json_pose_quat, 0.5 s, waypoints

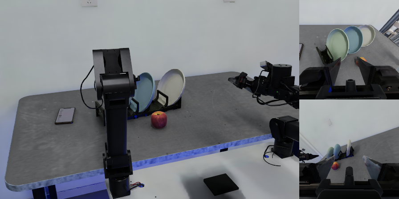R 227 -240 207, 93 35 -13, 26 -86 -44, 90. L 356 188 188, 66 -50 -56, -44 -86 25, 51. Camera -668 433 598, 87 -30 -40, -32 -95 0
{"right": {"position": [0.227, -0.240, 0.207], "rotation": [0.264, -0.749, 0.040, -0.606], "gripper": 0.090}, "left": {"position": [0.356, 0.188, 0.188], "rotation": [0.215, 0.871, -0.150, 0.416], "gripper": 0.051}}

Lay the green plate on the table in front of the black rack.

{"left": {"position": [0.406, 0.168, 0.175], "rotation": [0.195, 0.904, -0.219, 0.310], "gripper": 0.047}}
